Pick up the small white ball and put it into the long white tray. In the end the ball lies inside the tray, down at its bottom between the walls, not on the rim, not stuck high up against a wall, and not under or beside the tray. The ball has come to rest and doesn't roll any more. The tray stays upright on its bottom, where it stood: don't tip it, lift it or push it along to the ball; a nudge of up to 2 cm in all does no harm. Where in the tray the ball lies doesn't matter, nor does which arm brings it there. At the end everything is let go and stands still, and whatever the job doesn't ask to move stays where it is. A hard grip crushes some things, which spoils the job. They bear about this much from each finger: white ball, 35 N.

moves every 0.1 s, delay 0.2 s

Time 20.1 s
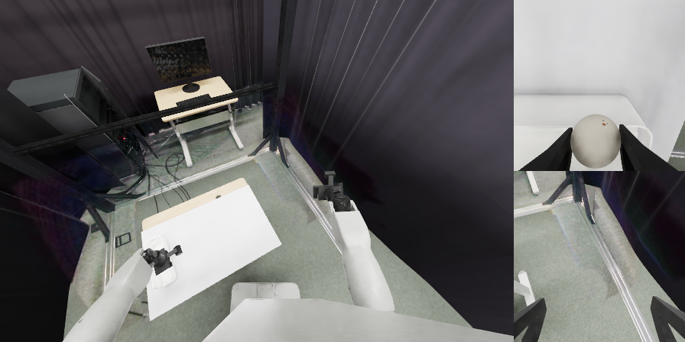C554 R585687359507565576599487502090e577651209 L375750274503600502554500416039e397628191 E500555

L474492486498502502500e492492494
L490497493e496496498
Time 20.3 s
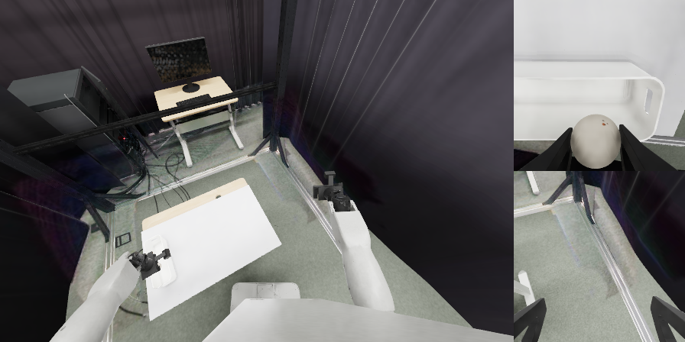C554 R585687359507565576599487502090e577651209 L365747270500600500553500415039e394626189 E500555

L498500498
hold
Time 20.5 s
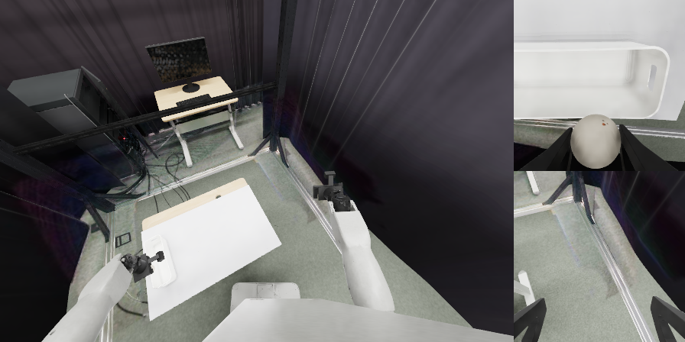C554 R585687359507565576599487502090e577651209 L362746268499600499553500415039e393624188 E500555

hold
hold
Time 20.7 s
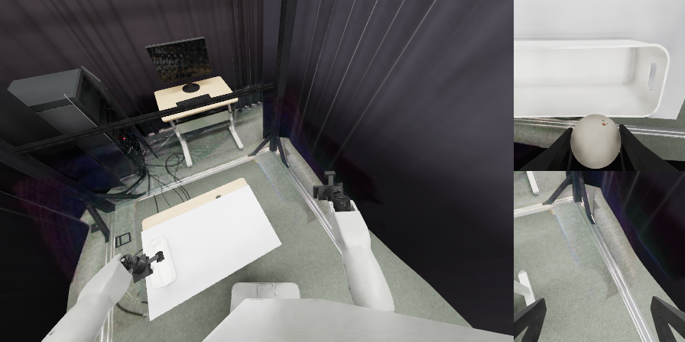C554 R585687359507565576599487502090e577651209 L362746268499600499552500415039e393624188 E500555

hold
L504514506
L507527511500501500500
L510534518
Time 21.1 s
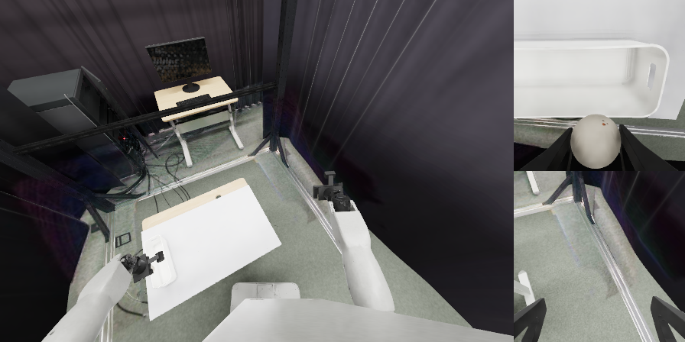C554 R585687359507565576599487502090e577651209 L363747268500600498552499414039e394625190 E500555

L508520519
L503521512502501500500
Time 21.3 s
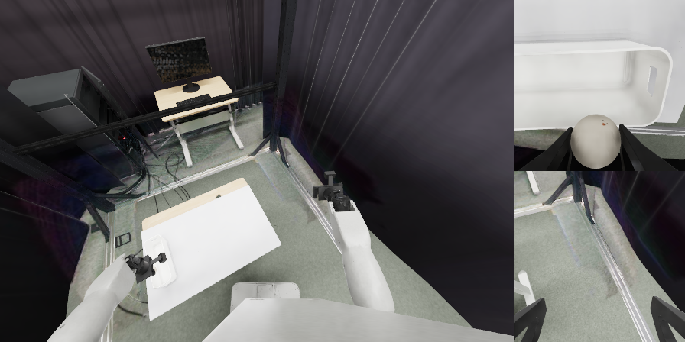C554 R585687359507565576599487502090e577651209 L364754268500600497551497414039e396628194 E500555

L499529507
L495536501
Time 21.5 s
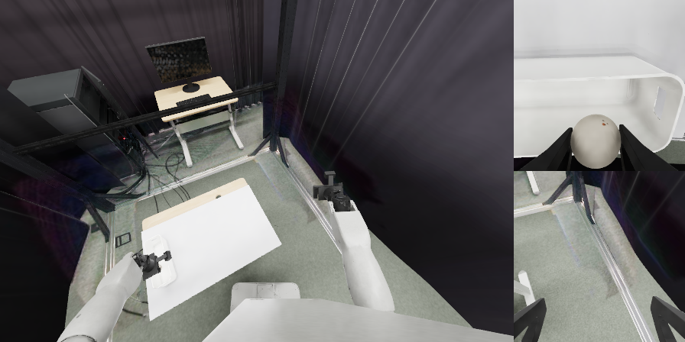C554 R585687359507565576599487502090e577651209 L367758272502600499550498414039e399631199 E500555

L502526505
L505521507
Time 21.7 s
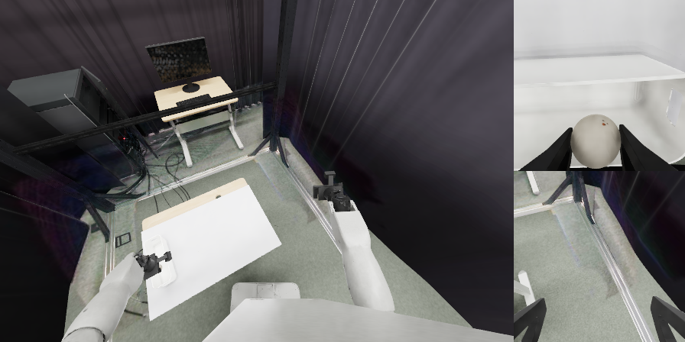C554 R585687359507565576599487502090e577651209 L363765269499600497551498414039e402633203 E500555

L501518507
L498517506
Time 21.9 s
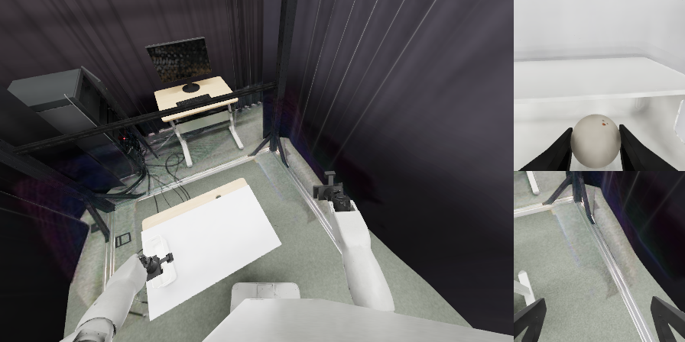C554 R585687359507565576599487502090e577651209 L366769271501600498550498413039e404635208 E500555

L500514505
L501512505
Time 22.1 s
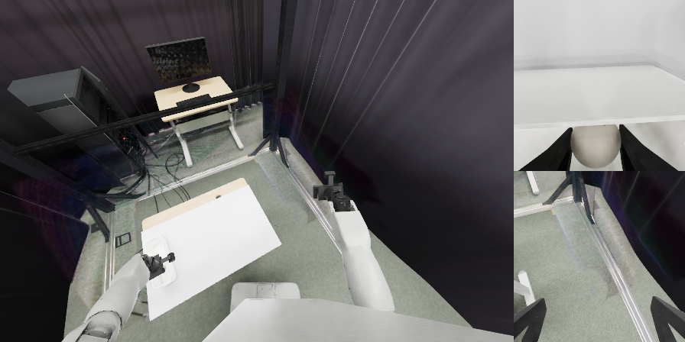C554 R585687359507565576599487502090e577651209 L365772271500600498550498414039e406637212 E500555

L501509505
L500508504
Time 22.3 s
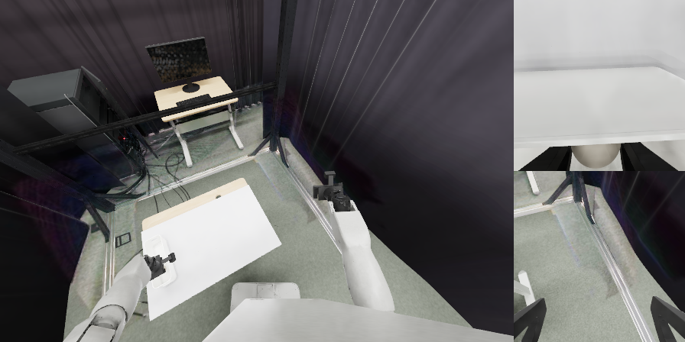C554 R585687359507565576599487502090e577651209 L365774271500600498550498414039e408638216 E500555

L500508504
L500508504
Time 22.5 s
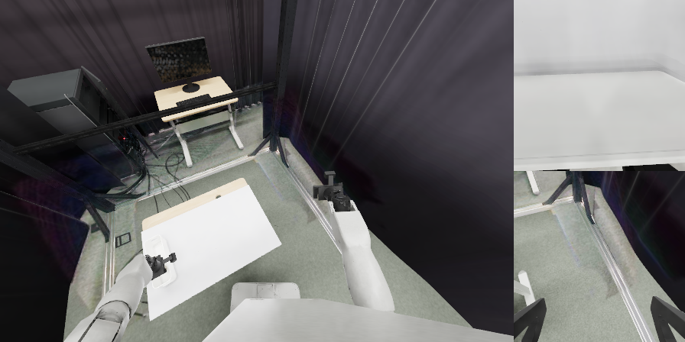C554 R585687359507565576599487502090e577651209 L365776271500600498551498414039e409638218 E500555

L501507505
L501504506
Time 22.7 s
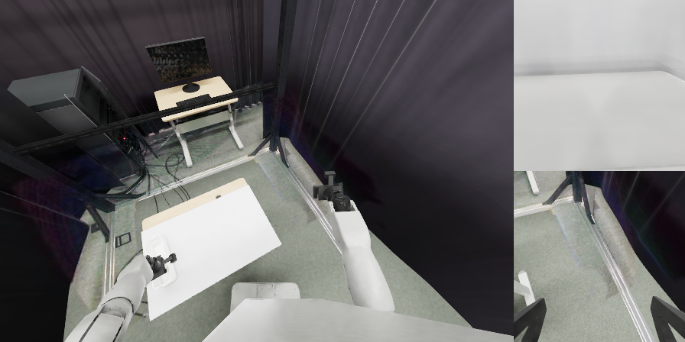C554 R585687359507565576599487502090e577651209 L365777270500600498551498414039e410638221 E500555

L501502505
L500501503
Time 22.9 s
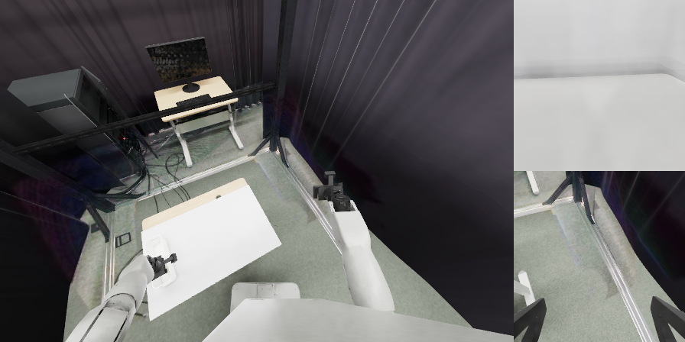C554 R585687359507565576599487502090e577651209 L365778271500600498551498414039e411639223 E500555

L499501502
L500501502
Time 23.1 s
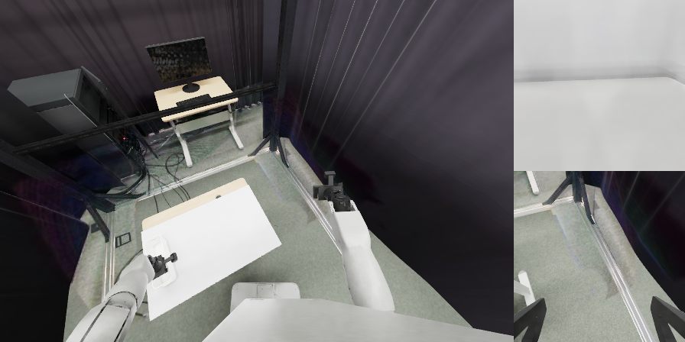C554 R585687359507565576599487502090e577651209 L365778271500600498551498414039e412639224 E500555

L500500503
L501500502
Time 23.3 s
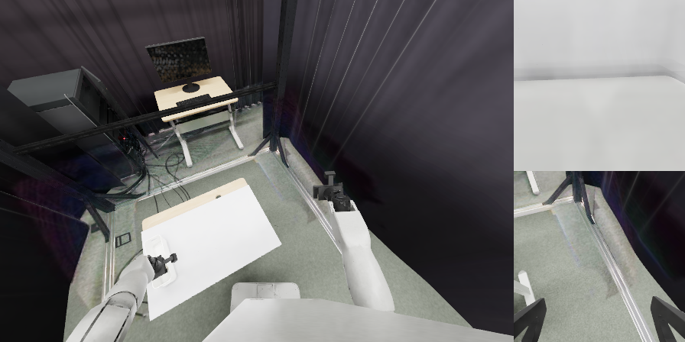C554 R585687359507565576599487502090e577651209 L365778271500600498551498414039e412639224 E500555

hold
hold
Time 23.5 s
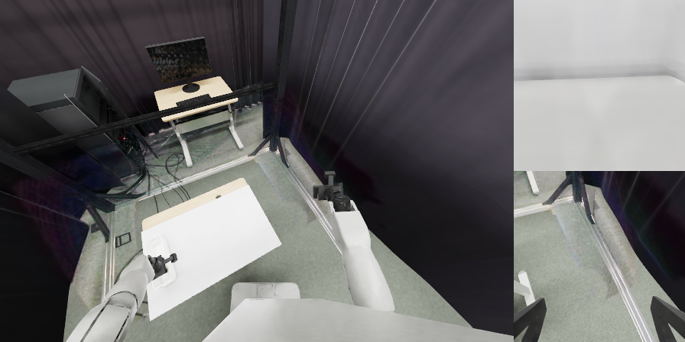C554 R585687359507565576599487502090e577651209 L365779271500600498551499414039e412639224 E500555

L500500501501500501516
L500500501501500501516
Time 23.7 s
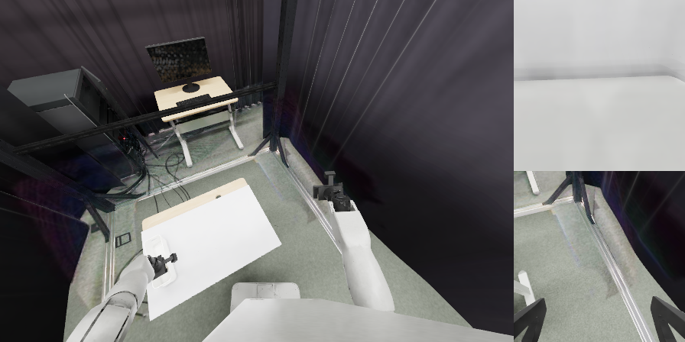C554 R585687359507565576599487502090e577651209 L365779271500600498551499414039e412639224 E500555

L500500500500500500511
L499500497
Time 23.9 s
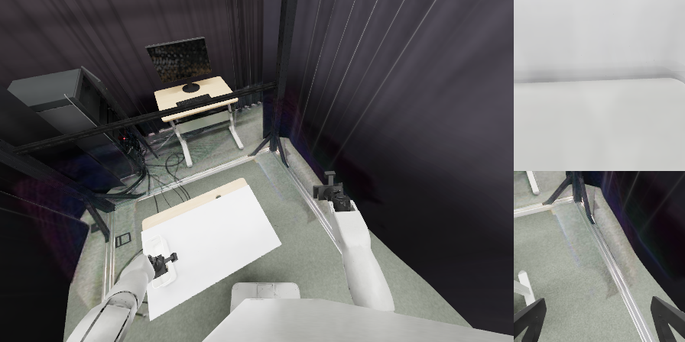C554 R585687359507565576599487502090e577651209 L365778273500600500550500413053e412639224 E500555

hold
hold
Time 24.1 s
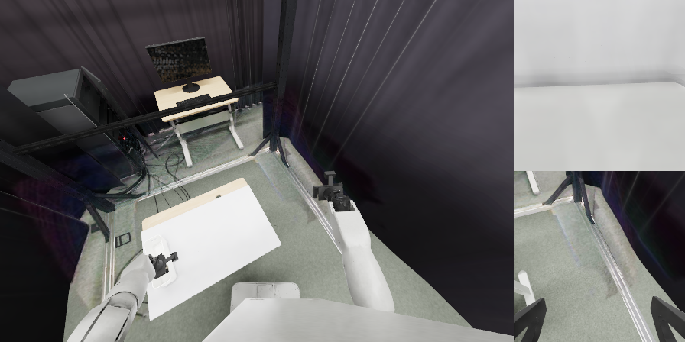C554 R585687359507565576599487502090e577651209 L365779272499600500550500413053e412639224 E500555

L498494496500500500505
L497489494500500500505
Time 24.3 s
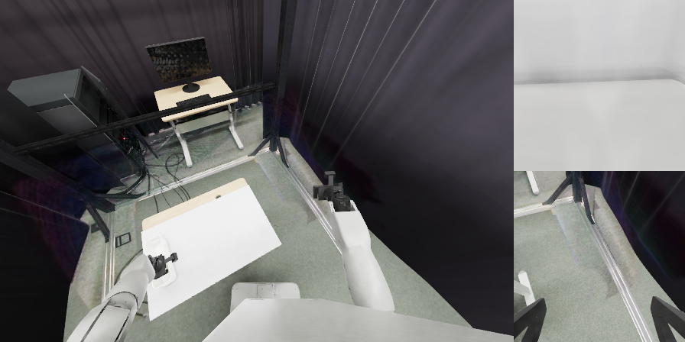C554 R585687359507565576599487502090e577651209 L365779272499600500550500413053e412639223 E500555

L498481490499500499508
L493474490499500500506
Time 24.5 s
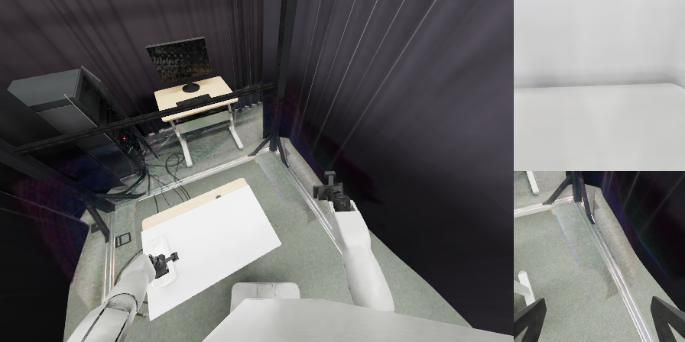C554 R585687359507565576599487502090e577651209 L367777273500600501549501413057e410639219 E500555

L492466491499500501515
L495470494499500501513
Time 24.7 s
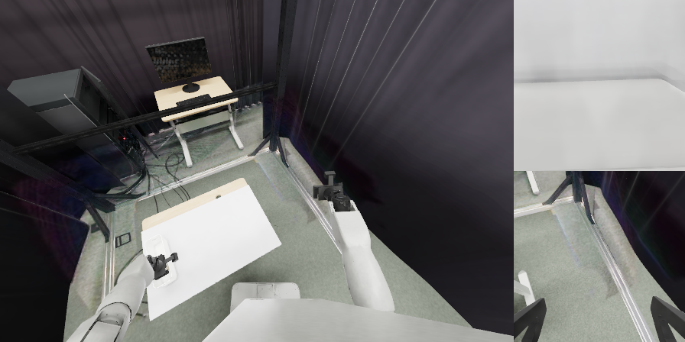C554 R585687359507565576599487502090e577651209 L366773271500600500550500414061e407637212 E500555

L497464495500501500508
L498472494
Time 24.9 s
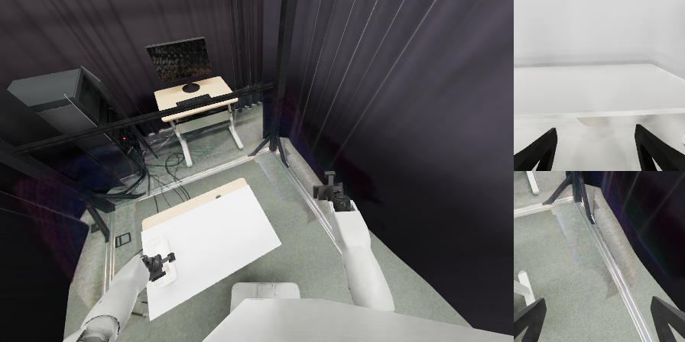C554 R585687359507565576599487502090e577651209 L366766271499600500550501413073e403635204 E500555

L498462496500501500517
L497474493498500500517
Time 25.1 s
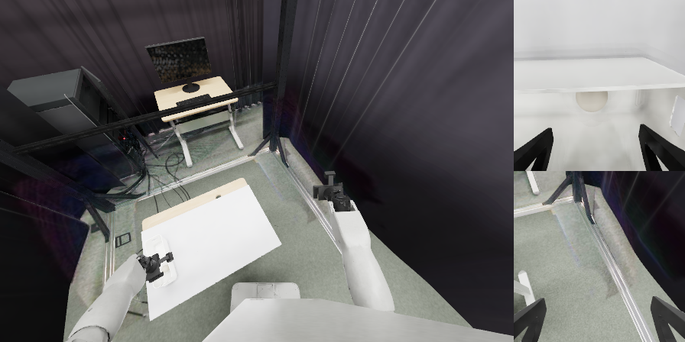C554 R585687359507565576599487502090e577651209 L366760271500600501549501413073e400632199 E500555

L497462496499501500510
L497475497
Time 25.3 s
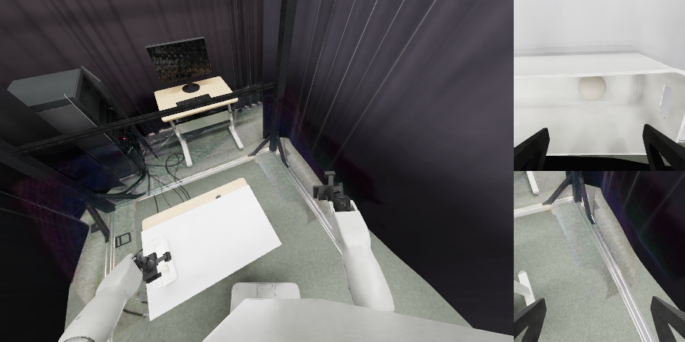C554 R585687359507565576599487502090e577651209 L365754270499600501550501413089e397629194 E500555

L502486498
L498498496
